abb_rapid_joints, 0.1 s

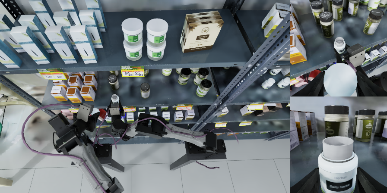R joints 76 170 105 81 72 -16, 292 195 19, 99 6 9, 6 -100 2, 45. L joints 38 13 30 -68 51 43, 155 266 181, 79 -36 -49, -41 -91 1, 38. Camera -158 25 905, 48 -2 -88, -4 -100 0
T_ROB_R: MoveAbsJ [76.1,169.9,105.2,80.9,71.7,-16.3], vmax, fine, tool0;
T_ROB_R: g_MoveTo 44.5;
T_ROB_L: MoveAbsJ [38.2,13.3,29.8,-67.7,50.6,43.4], vmax, fine, tool0;
T_ROB_L: g_MoveTo 38.4;

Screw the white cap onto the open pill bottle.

T_ROB_R: MoveAbsJ [76.0,170.0,105.1,80.9,71.6,-16.6], vmax, fine, tool0;
T_ROB_R: g_MoveTo 58.4;
T_ROB_L: g_MoveTo 23.6;
